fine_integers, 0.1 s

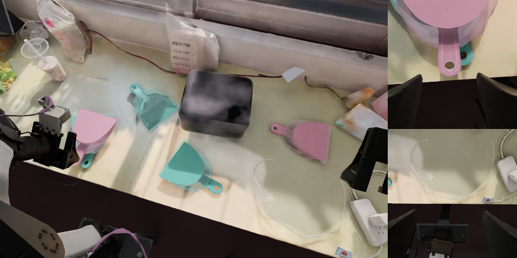R 271 -277 306, 48 -1 -88, -2 -100 0, 87. L 194 441 87, 48 -3 -88, -4 -100 1, 71. Camera 101 14 702, 41 12 -90, 28 -96 0
27117,-27677,30617,30358,-282,7745,8700,19402,44079,8709,30233,-597,7682,7062

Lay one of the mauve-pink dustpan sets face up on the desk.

27120,-27677,30621,30357,-283,7749,8700,19766,44108,8900,30107,-730,8085,7040
